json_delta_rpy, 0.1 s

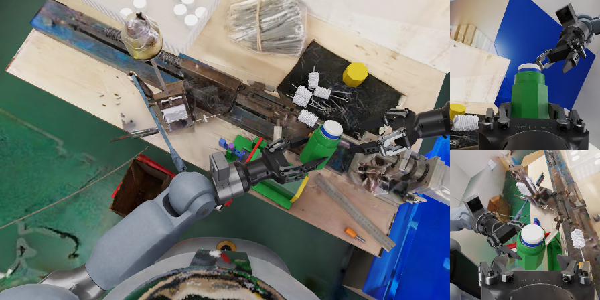R 366 -258 293, -5 78 -62, 79 -35 -51, 79. L 354 -195 240, 42 -91 -4, -85 -40 35, 58. Camera 116 -6 1044, 27 2 -96, 7 -100 0

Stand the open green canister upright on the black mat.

{"right": {"position": {"x": -0.3, "y": 0.3, "z": -0.1}, "grip": 0.78}, "left": {"grip": 0.46}}
